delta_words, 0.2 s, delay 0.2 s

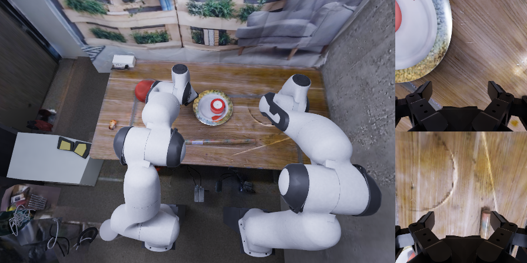R 395 975 448, 0 100 -1, 6 -1 -100, 85. L -84 1069 576, 0 100 0, -75 0 -66, 85. Camera 1163, 0 94 35, 100 1 0

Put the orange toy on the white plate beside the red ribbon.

R right 0 tipaway 0 close 1 L left 47 down 1 near 12 ccw 3 open 1
